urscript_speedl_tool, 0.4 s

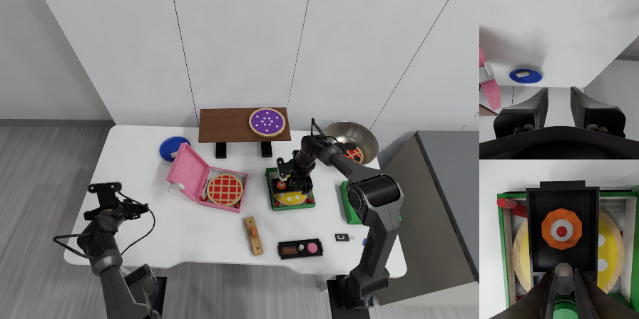R 194 888 483, -17 98 1, -9 -3 100, 15. L -341 773 347, -14 74 66, -99 -5 -16, 25. Camera 982, 0 84 55, 100 0 0

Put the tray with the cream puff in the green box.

speedl(in_tool([-0.006, 0.019, 0.029, 0.01, 0.02, 0.00]), a=5) # right
rq_move(255) # right
speedl(in_tool([0.000, 0.000, 0.000, 0.00, 0.00, 0.00]), a=5) # left
rq_move(190) # left
